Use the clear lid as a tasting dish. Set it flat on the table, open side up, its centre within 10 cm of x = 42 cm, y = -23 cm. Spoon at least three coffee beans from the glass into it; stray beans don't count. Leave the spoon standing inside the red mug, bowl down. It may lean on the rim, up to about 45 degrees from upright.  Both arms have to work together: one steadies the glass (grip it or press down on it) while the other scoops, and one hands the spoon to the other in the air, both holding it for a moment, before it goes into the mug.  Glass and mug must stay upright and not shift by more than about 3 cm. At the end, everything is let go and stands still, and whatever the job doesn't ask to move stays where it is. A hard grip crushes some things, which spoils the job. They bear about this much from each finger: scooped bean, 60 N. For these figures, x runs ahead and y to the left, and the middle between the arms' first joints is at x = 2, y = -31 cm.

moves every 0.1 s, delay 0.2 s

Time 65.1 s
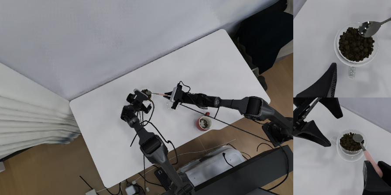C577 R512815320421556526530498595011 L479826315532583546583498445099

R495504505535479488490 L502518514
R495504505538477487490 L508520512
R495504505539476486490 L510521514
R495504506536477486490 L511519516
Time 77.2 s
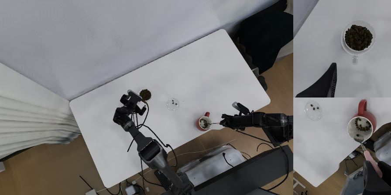C577 R587795276459591502583538459011 L472814311532582547583499445099

R501502500
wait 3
R497515500
R493529501499502500490
R490538501500501501490
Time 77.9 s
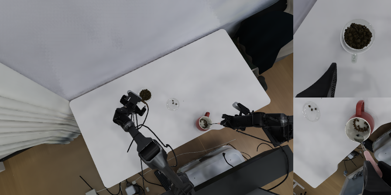C577 R588797276461592502583536459011 L472814310532583546583498445099

R487539501
R486534502501499503490
R487530502501499504490
R488526502501498504490
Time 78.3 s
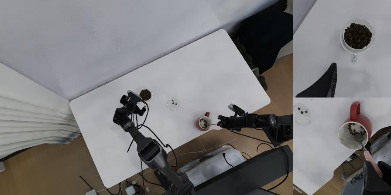C577 R587810276463593502584534457011 L472814310532583546583498445099

R489524502501499503490
R490519502501499503490
R491516501
R493509501
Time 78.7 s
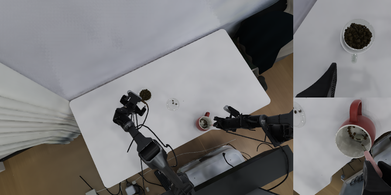C577 R585819276463593501584535458011 L472814310532583546583498445099

R495503501
R496499501
R496499501
R496499501
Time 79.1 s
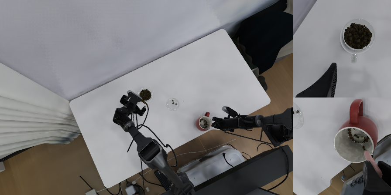C577 R584823276462592502584535458011 L472814310532583546583498445099

R496499501
R497499501
hold
hold
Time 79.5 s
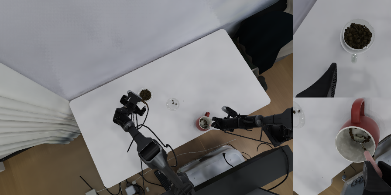C577 R583823276461592502583536458011 L472814310532583546583498445099

hold
hold
R501500500500500500514
R501499500500500500508
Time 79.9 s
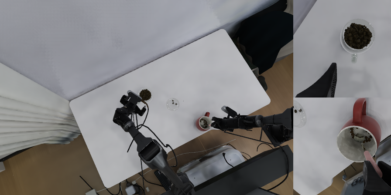C577 R583823276460592502583537459011 L472814310532583546583498445099

R500499500500500500516
R500499500500500500510
R500498500500500500518
R501497500500500500513
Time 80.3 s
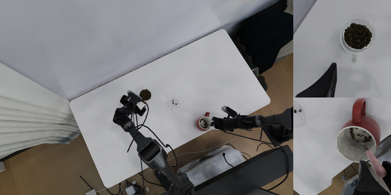C577 R583823276460592502583537459027 L472814310532583546583498445099

R504490500500500500509
R507484500
R514473499
R520465498
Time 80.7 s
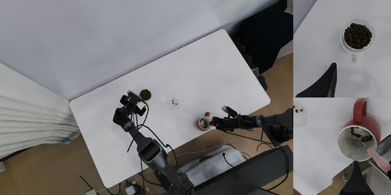C577 R583821276459591502583538459043 L472814310532583546583498445099

R525458498
R527455498
R525460499500500497500
R523466500
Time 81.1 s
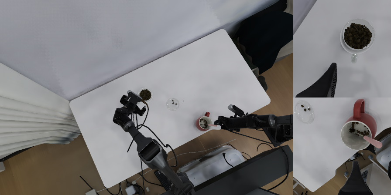C577 R587808276458591502582539459044 L472814310532583546583498445099

R515479500
R507489501
R501495502
R499496503
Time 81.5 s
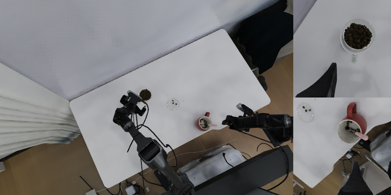C577 R594799275460592501583537459044 L472814310532583546583498445099

R499496503
R498496502
R499496502
R499497502
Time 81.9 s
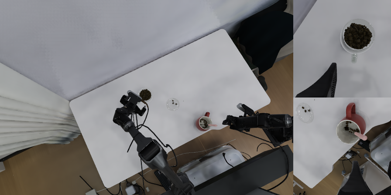C577 R594798275460592501583536459044 L472814310532583546583498445099

hold
hold
hold
hold
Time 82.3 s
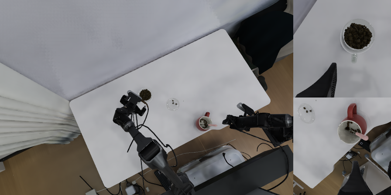C577 R594798275460592502583537459044 L472814310532583546583498445099

hold
hold
hold
hold
